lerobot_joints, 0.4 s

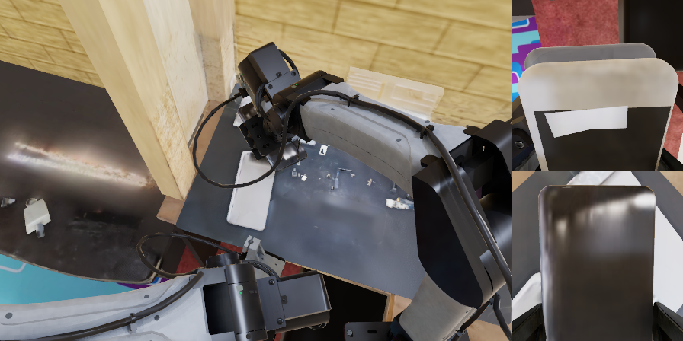R joints 32 105 73 -35 7 2, 367 -24 74, 39 9 -92, 47 -88 11, 71. L joints -80 74 49 -65 0 -56, 35 38 85, 0 0 -100, -41 -91 -1, 60. Camera 0 15 703, 42 -1 -91, -2 -100 0
{"right_j1.pos": 32.3, "right_j2.pos": 105.1, "right_j3.pos": 73.0, "right_j4.pos": -35.4, "right_j5.pos": 7.3, "right_j6.pos": 1.6, "right_grip.pos": 72, "left_j1.pos": -80.1, "left_j2.pos": 74.5, "left_j3.pos": 49.0, "left_j4.pos": -64.9, "left_j5.pos": -0.2, "left_j6.pos": -55.9, "left_grip.pos": 61}

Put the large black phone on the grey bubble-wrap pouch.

{"right_j1.pos": 24.6, "right_j2.pos": 112.4, "right_j3.pos": 81.5, "right_j4.pos": -37.4, "right_j5.pos": -4.4, "right_j6.pos": -27.4, "right_grip.pos": 31, "left_j1.pos": -80.1, "left_j2.pos": 74.5, "left_j3.pos": 49.0, "left_j4.pos": -64.9, "left_j5.pos": -0.2, "left_j6.pos": -55.9, "left_grip.pos": 20}
